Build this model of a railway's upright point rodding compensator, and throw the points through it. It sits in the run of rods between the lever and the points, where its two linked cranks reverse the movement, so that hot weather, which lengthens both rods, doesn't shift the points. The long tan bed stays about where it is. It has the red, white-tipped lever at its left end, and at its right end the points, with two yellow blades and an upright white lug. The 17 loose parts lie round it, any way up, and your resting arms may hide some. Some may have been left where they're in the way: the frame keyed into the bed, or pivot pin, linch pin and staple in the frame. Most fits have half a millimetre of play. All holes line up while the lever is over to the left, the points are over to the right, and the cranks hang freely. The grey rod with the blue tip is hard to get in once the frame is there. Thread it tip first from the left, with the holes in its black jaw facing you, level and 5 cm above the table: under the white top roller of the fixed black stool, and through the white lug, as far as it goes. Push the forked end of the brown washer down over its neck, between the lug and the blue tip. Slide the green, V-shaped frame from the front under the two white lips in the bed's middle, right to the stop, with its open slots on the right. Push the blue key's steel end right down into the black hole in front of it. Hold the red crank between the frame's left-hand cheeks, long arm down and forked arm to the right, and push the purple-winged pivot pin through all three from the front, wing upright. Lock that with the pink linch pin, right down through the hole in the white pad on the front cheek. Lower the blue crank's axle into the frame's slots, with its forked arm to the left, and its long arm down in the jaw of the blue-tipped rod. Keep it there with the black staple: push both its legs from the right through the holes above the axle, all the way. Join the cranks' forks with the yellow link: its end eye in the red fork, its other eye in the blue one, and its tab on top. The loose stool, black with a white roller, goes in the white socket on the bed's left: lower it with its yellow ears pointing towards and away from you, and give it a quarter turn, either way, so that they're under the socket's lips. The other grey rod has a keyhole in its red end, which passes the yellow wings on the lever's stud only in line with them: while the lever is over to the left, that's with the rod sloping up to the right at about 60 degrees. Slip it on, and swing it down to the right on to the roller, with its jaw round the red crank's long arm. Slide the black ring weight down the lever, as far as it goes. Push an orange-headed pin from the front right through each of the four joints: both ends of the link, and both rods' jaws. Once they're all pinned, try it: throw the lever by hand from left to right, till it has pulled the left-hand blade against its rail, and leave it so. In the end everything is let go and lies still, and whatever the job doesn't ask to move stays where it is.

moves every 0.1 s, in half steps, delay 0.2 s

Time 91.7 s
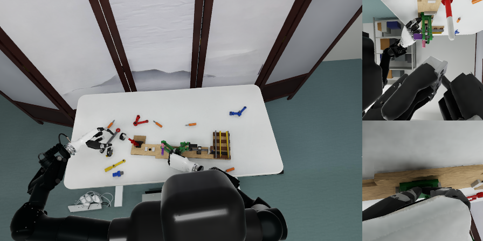C562 R488778342483579559402483495000e577740272 L418729350597524501500496600046e378688258

R502502510
R503502514
R503502509
R502502506
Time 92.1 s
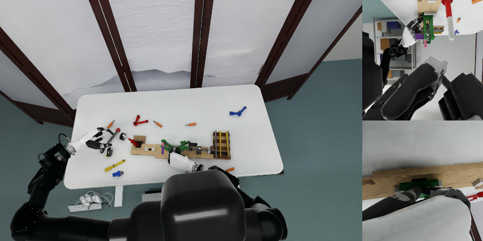C562 R488778344483579559402483494000e576740273 L418729350597524501500496600046e378688258

R503502503
R503502503
R503502503
R503502503
R503502503
R503502503
R503502503
R503502503
R503502503
R503502503
R503502503
R503502503
R502502489 L494526485499496509478
R501502474 L490550467498492518478
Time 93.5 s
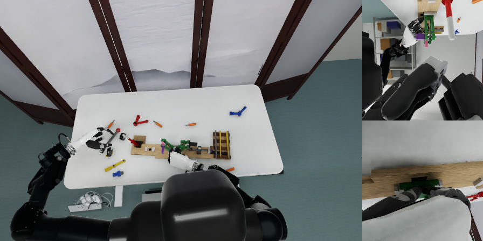C562 R488778344483579559402483494000e576740273 L418729350597524501500496600046e378687258

R498500465 L487558460495490521492
R497498480 L485558459495490521500
R498498494 L487560458496490523500
L487560458496490523500
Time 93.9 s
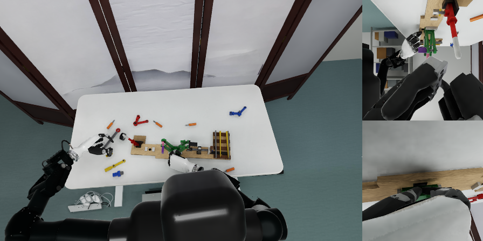C562 R488779340484579559402483495000e577741270 L417740344593536507494496600029e378683253

L487558460495490521500
L487560458495488521500
L489558459497488520500
L489558459495490521500
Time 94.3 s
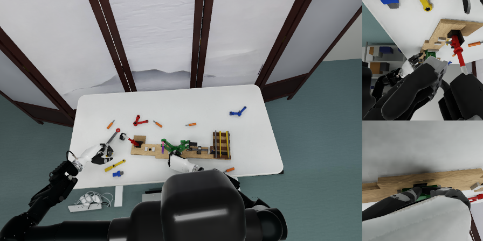C562 R488778340484579559402483495000e577741270 L415751337586549512487497599029e378680250

L489558459495490521500
L491552463496490518500
L495532476498494511500
L498526482499496509500
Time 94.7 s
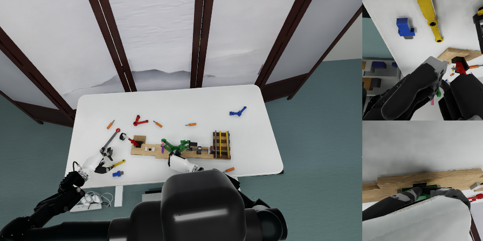C562 R488778340483579559402483495000e577741270 L412764329575564518479497598029e378679249

L496528482499496509500
L499528481496496508500
L499522485498496507500
L500518487500496506500
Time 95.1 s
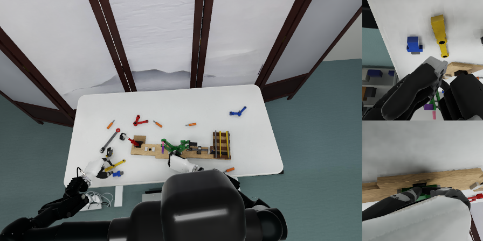C562 R488778340483579559402483495000e577741270 L412769326570568519477496597029e378680248

L498516488
L500512489499498503500
L497512492499498504500
L499512492499498504500
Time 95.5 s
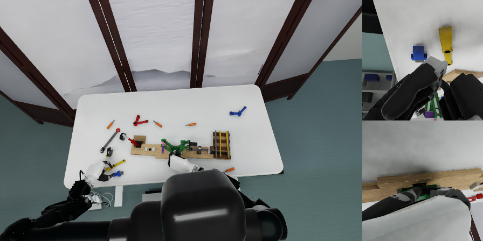C562 R488778340483579559402483495000e577741270 L411772324567571521475495597029e378682248

L499512492
L500508494
L499504498
hold
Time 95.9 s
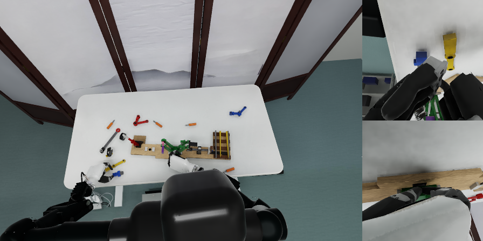C562 R488778340483579559402483495000e577741270 L411774322565573521474495596029e378683248

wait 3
L497510499
L497520499
L499522498
L502522499
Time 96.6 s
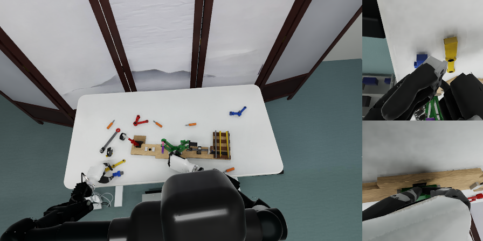C562 R488778340483579559402483495000e577741270 L411776322565573521474495596029e378684248

L502520499
L502516499
L502514499
L502514499
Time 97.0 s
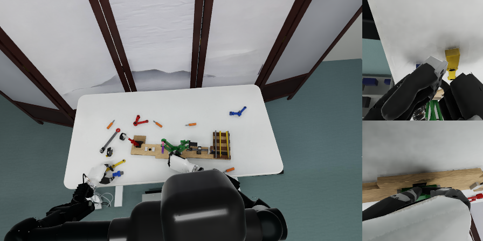C562 R488778340483579559402483495000e577741270 L411780322565573521474495596029e378688249

L502514499
L501514497
L501508497
hold
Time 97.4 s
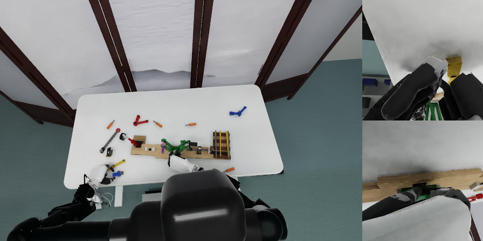C562 R488778340483579559402483495000e577741270 L411783322565573521474495596029e378690249

hold
hold
L500500500498500501473
L500500500498500501473
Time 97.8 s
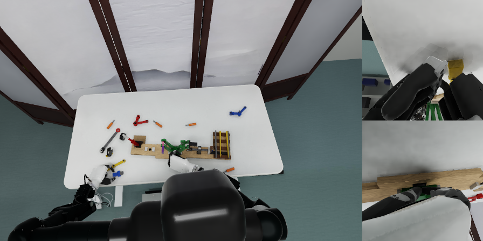C562 R488778340483579559402483495000e577741270 L411783322565573521474495596029e378691249

L501500502501500502489
L500500500501500502489
L500500500500500500489
hold
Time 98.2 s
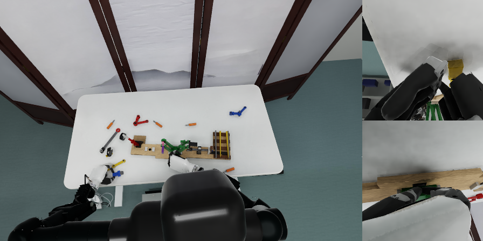C562 R488778340483579559402483495000e577741270 L411783322565573521474495597016e378691249

hold
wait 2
L498482501
L498464501
L497454503
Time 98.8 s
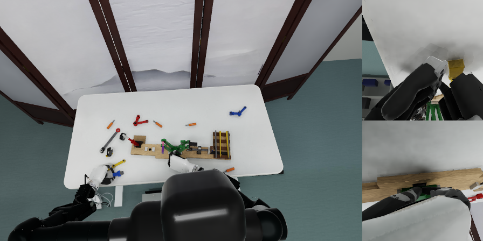C562 R488778340483579559402483495000e577741270 L411783322565573521474496597016e378689249

L497454503
L497472503
L497488503
L499496503
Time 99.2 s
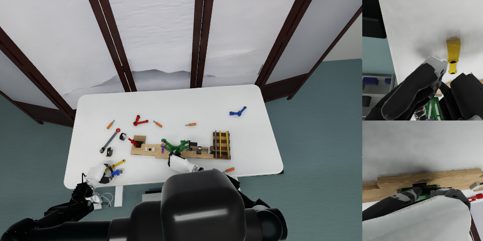C562 R488778340483579559402483495000e577741270 L411775322565573521474495597016e378684248

L501496502
L501496502
L499496503
hold
hold
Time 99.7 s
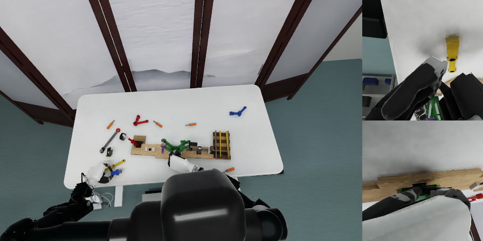C562 R488778340483579559402483495000e578740270 L411775322565573521474495597016e378683248

hold
R527490492509496495500 L506496500497490491490
R557480486515492488500 L514492497493482481490
R561488486513492489500 L512494493494484483490
R560494491517490483500 L514496493493482481490
R565492497525490476500 L517496494491476476490
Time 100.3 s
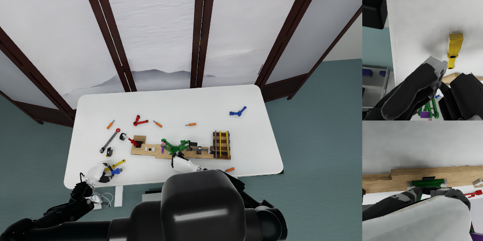C562 R494775338484575564401487490000e583739268 L412773322569568525466500594016e378682248

R563490498526490473500e545478483 L519496495490474472490
R558490496525488474500e541478485 L520498497488476473490
R554490497525488474500 L522500496488476473490
R553490500526488471500 L525500497490476472490
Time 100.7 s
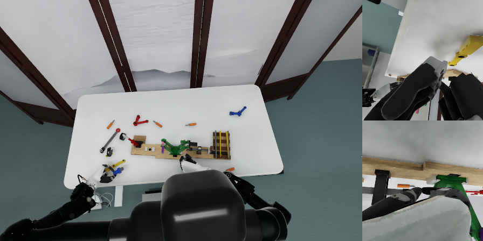C562 R506773337490565575402506481000e593734266 L415772322575557534451514586016e378682248

R548488502524488472500 L525500497490476472490
R545486501525488474500 L523500498490474472490
R544486503526488473500 L525500499490474472490
R541486502525488474500 L525500499487476471490
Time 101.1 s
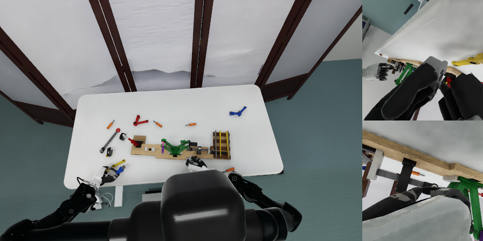C562 R516771337494551586408529476000e601729265 L418771322578545544440531574016e378683247

R539484503525488474500 L525500499487476471490
R537482503525488474500 L523502500490476472490
R536480506525488474500 L525502499490476472490
R532478507526486473500 L526500501487476471490
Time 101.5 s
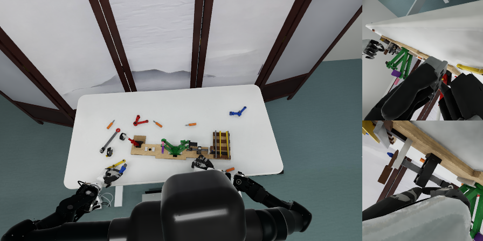C562 R525768338493533594419554476000e607722265 L422771323576531557436552557016e378686247

R531476508526486473500 L526500501487478471490
R529476509525488474500 L528500500487478471490e502524489
R526476507525488474500 L529500502487476471490e502528489
R526476507526488473500 L528506496485476469490
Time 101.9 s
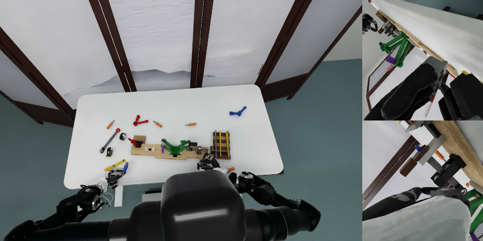C562 R531764340489518598432570480000e612717266 L425770324571522567439567543016e378688247

R525476510526488473500 L528502500487478471490
R525474510525488474500 L527500503487478471490
R523472511526488473500 L529500502486476469490
R521474511526486473500 L529500504486476469490
